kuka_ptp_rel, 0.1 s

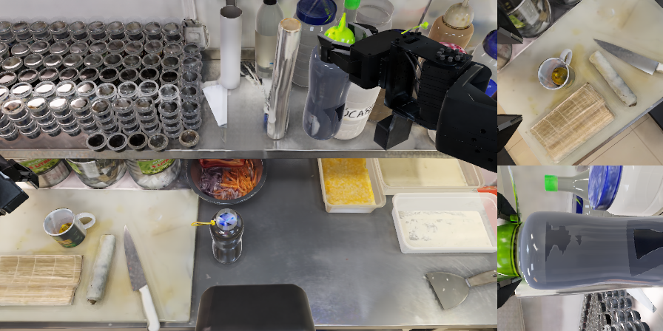R joints 19 -129 -59 -97 41 -37 17, 514 -145 659, 85 45 -26, -47 88 -1, 55. L joints 34 104 39 -75 13 -46 -95, 407 520 312, 5 0 -100, -76 64 -4, 78. Camera -3 4 1053, 56 0 -83, 0 -100 0

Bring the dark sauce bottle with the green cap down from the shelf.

R: PTP_REL {A1 0.23, A2 4.63, A3 -1.72, A4 -3.90, A5 1.93, A6 -1.92, A7 -3.81}
R: GRIP(42.7)
L: PTP_REL {A1 -0.36, A2 0.11, A3 -0.44, A4 0.01, A5 0.03, A6 -0.02, A7 0.04}
L: GRIP(77.8)
